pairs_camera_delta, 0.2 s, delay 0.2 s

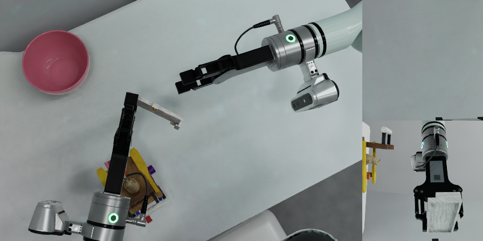R 10 -60 660, -94 32 -15, 11 -14 -98, 55. L -77 -23 664, 18 -97 16, 11 -14 -98, 43. Camera 949, 0 -23 -97

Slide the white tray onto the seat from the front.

R: position x=+10 y=+24 z=+10 rotation rx=-0.3 ry=+0.7 rz=-0.2 grip=+1 | L: position x=+0 y=+0 z=+1 grip=-43
